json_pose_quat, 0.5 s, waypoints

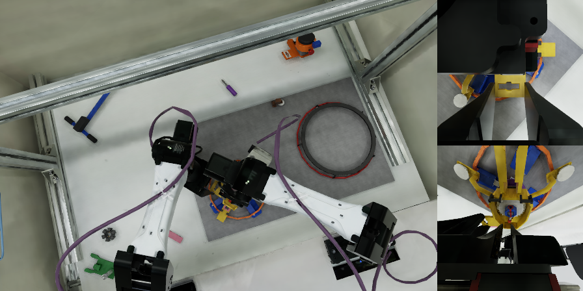R 240 32 111, 0 6 -100, -74 -68 -4, 17. L 285 72 103, -23 -23 -95, -68 73 -1, 37. Camera 233 70 956, 18 -5 -98, -28 -96 0
{"right": {"position": [0.240, 0.032, 0.111], "rotation": [0.029, -0.915, 0.402, 0.011], "gripper": 0.017}, "left": {"position": [0.285, 0.072, 0.103], "rotation": [0.150, 0.359, -0.919, 0.066], "gripper": 0.037}}

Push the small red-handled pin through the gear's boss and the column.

{"right": {"position": [0.231, 0.028, 0.105], "rotation": [-0.003, -0.913, 0.407, 0.000]}, "left": {"position": [0.282, 0.074, 0.103], "rotation": [0.161, 0.352, -0.920, 0.057], "gripper": 0.000}}
